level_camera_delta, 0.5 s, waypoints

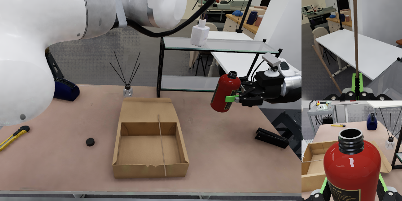R 279 334 476, -97 24 8, 9 0 100, 70. L 222 59 720, 66 21 72, 73 4 -69, 3. Camera 554, 3 62 78, 100 -4 0

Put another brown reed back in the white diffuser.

R500499500499500500460 L507541500500504517498
